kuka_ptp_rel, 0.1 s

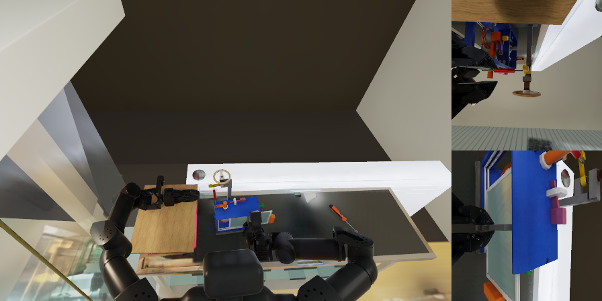R joints -77 -62 106 -140 -102 0 -69, 415 -126 86, 70 9 -71, 12 -99 0, 10. L joints -73 42 -70 -44 119 80 -44, 520 130 210, 10 -99 -5, 3 -5 100, 23. Camera -85 24 1179, 68 -4 -73, -3 -100 2

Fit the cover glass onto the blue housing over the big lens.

R: PTP_REL {A1 0.16, A2 0.57, A3 -0.04, A4 0.22, A5 0.02, A6 -0.19, A7 -0.26}
R: GRIP(0.0)
L: GRIP(22.9)
